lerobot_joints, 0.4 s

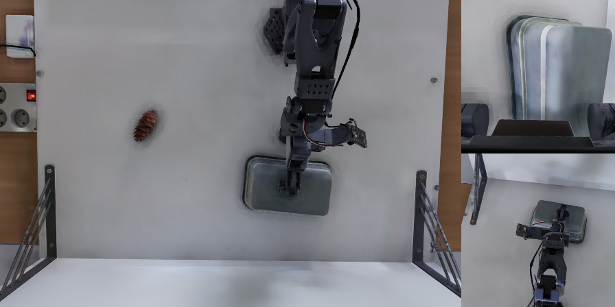R joints 0 -25 55 23 -93, 242 -5 29, 60 -3 -80, 80 -8 60, 99. Camera 164 -118 728, 7 1 -100, -2 100 1
{"j1.pos": -0.4, "j2.pos": -24.8, "j3.pos": 54.9, "j4.pos": 23.4, "j5.pos": -93.4, "grip.pos": 100}

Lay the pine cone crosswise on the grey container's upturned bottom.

{"j1.pos": -1.5, "j2.pos": -26.6, "j3.pos": 54.9, "j4.pos": 22.6, "j5.pos": -93.6, "grip.pos": 100}
